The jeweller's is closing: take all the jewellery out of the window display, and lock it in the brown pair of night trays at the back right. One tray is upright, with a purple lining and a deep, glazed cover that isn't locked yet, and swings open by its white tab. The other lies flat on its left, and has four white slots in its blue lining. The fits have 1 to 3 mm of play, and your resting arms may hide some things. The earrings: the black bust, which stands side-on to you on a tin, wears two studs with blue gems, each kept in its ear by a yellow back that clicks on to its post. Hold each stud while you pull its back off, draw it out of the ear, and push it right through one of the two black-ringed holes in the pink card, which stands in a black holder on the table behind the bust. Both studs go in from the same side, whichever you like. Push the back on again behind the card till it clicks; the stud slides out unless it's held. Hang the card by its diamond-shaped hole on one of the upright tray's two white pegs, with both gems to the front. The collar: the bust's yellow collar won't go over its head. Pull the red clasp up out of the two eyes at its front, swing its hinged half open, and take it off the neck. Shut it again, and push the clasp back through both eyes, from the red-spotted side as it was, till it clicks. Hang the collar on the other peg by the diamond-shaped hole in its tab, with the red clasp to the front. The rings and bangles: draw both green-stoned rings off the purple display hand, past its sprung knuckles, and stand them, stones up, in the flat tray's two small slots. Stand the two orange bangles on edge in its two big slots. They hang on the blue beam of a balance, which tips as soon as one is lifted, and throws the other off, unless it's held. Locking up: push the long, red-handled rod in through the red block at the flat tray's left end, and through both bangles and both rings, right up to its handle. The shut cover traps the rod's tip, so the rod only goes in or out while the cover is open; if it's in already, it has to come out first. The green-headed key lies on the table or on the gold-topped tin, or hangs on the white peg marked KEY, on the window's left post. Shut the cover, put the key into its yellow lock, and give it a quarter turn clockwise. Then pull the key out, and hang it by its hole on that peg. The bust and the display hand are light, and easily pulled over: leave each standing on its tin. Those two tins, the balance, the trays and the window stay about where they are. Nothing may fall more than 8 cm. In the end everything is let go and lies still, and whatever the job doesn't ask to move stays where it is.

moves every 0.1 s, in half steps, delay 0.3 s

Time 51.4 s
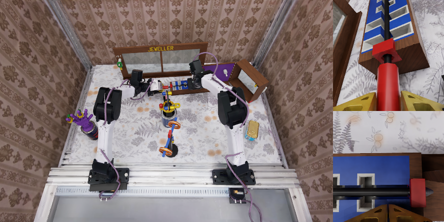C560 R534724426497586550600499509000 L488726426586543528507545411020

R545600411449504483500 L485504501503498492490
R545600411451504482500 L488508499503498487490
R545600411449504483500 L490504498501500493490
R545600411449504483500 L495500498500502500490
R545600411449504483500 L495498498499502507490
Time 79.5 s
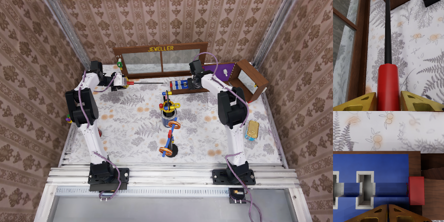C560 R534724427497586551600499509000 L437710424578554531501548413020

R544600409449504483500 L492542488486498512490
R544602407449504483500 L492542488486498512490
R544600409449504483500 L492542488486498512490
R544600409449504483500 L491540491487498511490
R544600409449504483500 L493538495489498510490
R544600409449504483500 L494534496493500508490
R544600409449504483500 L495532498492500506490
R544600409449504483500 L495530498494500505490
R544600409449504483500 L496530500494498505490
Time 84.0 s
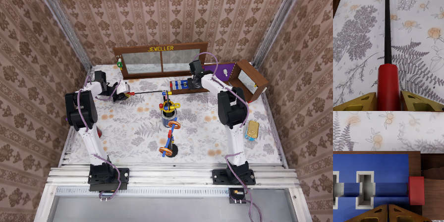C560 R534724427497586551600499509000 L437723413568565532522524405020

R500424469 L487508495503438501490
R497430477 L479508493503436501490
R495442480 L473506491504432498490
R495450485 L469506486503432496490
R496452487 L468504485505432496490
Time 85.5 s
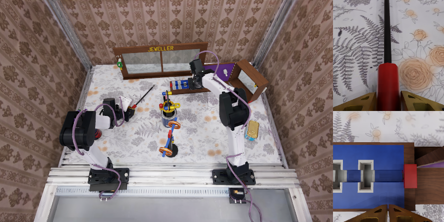C560 R535720424498587549600497509000 L440732393543560567584500446020

R497466495 L481472498515474495490
R499484498 L483470497516476497490
R502500499 L484470503517480498490
L485468510516484501490
L486468512516486501490
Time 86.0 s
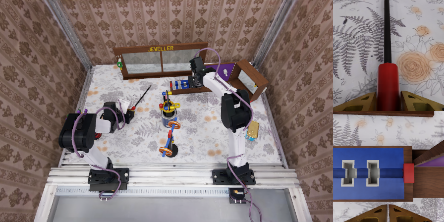C560 R534714423497586552600498509000 L439733390539559570589496454020

L486468512516488501490
L487468511516488501490
L487468511516488501490
L487468511517490503490
L487468511517490503490
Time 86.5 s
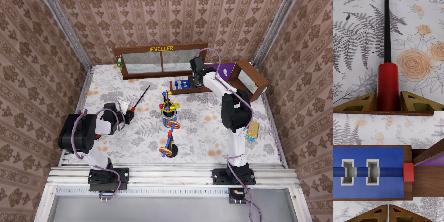C560 R534714422497586551600498509000 L439733389537559571590495457020

L487468511517490503490
L487468511517490503490
L487468511517490503490
L487468511517490503490
L491470513516492501490
L495470516515494499490
L502472517515498499490
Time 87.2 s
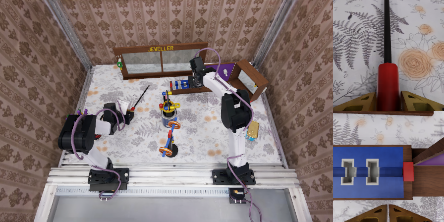C560 R534714422497586551600498509000 L438733389536559572591496458020

L503472516515500499490
L505472515515500499490
L505472515514502497490
L505472515514502497490
L505472515514502497490
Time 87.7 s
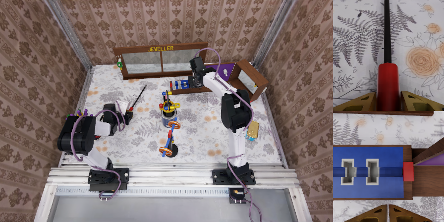C560 R534714422497586551600498509000 L437732389532559574592498462020

L505472515514502497490
L505472515514502497490
L505472515514502497490
L505472515514502497490
L504474513514502497490
L505480511510502497490
L504488505505502497490
L505494502
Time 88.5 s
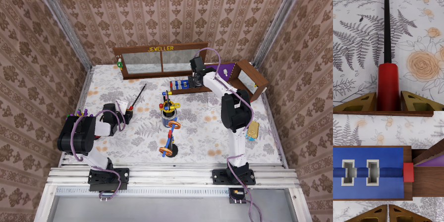C560 R534714422497586552600498509000 L437731390532557576592499462020

L505496502
L504496500
L504498500
L504502500
L504508500
L504514500
L504516500
L504526498
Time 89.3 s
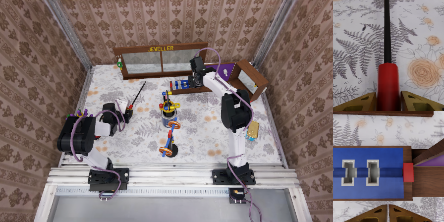C560 R534714422497586552600498509000 L437729391532554578593500462020

L505532496
L505532496
L505532496
L505530497
L505530496
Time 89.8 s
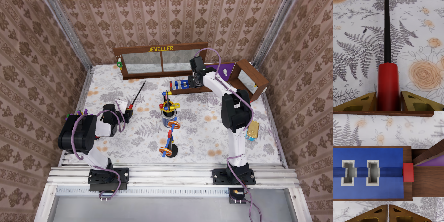C560 R534714422497586552600498509000 L437730391532553579593500462020

L505530496
L505532496
L505528497
L505528496
L505524496
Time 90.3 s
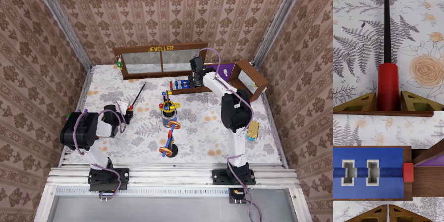C560 R534714422497586552600498509000 L437732391532553579593500462020

L505522496
L504522494
L504522494496502500490
L504522494493502499490
L504522494493502499490
